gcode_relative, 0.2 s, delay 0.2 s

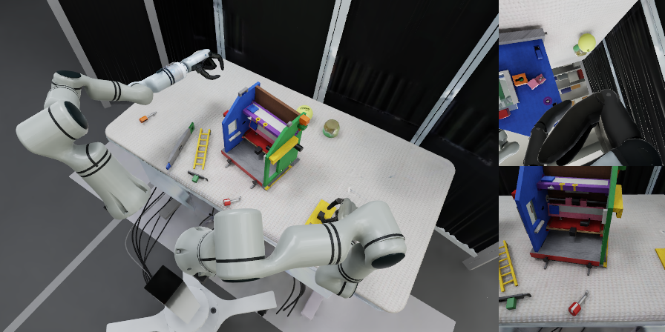R 359 -291 51, 2 79 -61, 100 -2 0, 32, tips -17 95 112, -33 123 135, -29 87 77, -41 86 60, -60 81 54. L 567 269 193, 30 -91 -30, 93 21 30, 25, tips 16 95 111, 41 115 137, 36 84 80, 48 85 63, 64 81 53. Camera -136 -338 976, 46 31 -83, 57 -82 0

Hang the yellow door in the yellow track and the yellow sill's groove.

T1 G91 G1 X0.0 Y2.3 Z-4.6 A0.1 B0.1 C0.1 S39.8
T2 G91 G1 X0.0 Y0.0 Z0.0 A0.0 B0.0 C0.0 S31.0
